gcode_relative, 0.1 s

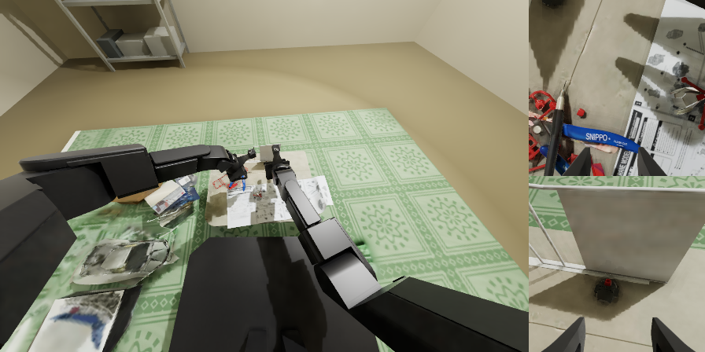R 608 -14 86, 78 19 -59, 23 -97 -1, 42. L 547 114 90, 15 -36 -92, -91 -42 1, 29. Base. Camera 218 26 645, 50 0 -86, -1 -100 0

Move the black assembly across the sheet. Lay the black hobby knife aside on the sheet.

T1 G91 G1 X7.3 Y7.2 Z-1.3 A-0.5 B-0.1 C0.6 S42.5
T2 G91 G1 X8.3 Y8.0 Z1.4 A0.4 B-0.3 C0.0 S28.8
